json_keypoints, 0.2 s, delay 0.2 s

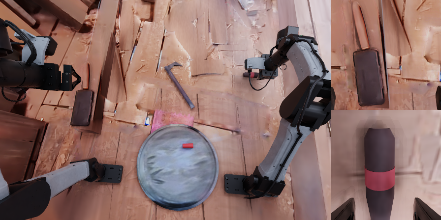R 510 -395 34, 17 0 -99, 99 -1 17, 57. L 275 354 311, 46 0 -89, -1 -100 0, 98. Camera 52 8 714, 33 6 -94, 8 -100 -3
{"right": {"points": [489.5, -394.4, 152.6, 472.1, -394.2, 27.8, 548.1, -395.1, 41.0]}, "left": {"points": [219.2, 354.4, 417.6, 273.9, 294.8, 311.0, 275.6, 413.0, 311.4]}}

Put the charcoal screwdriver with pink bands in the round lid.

{"right": {"points": [487.6, -394.2, 136.5, 467.9, -393.3, 12.0, 544.3, -394.7, 23.9]}, "left": {"points": [219.2, 354.4, 417.8, 273.9, 294.8, 311.2, 275.7, 413.0, 311.7]}}
